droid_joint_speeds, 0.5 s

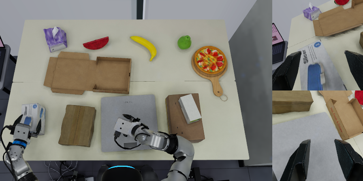R joints -61 -35 33 -34 59 79 -14, 295 15 130, 58 55 -60, 81 -45 37, 37. L joints 0 66 29 25 -31 4 -46, 314 401 136, 94 -13 -31, -23 -92 -33, 70. Camera 65 -31 1081, 36 -2 -93, -4 -100 0

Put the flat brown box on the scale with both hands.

[-0.43, 0.40, 0.53, 0.55, -0.09, -0.15, 0.07, 0.55, -0.03, 0.05, -0.08, 0.10, 0.15, -0.33, -0.13, 0.28]
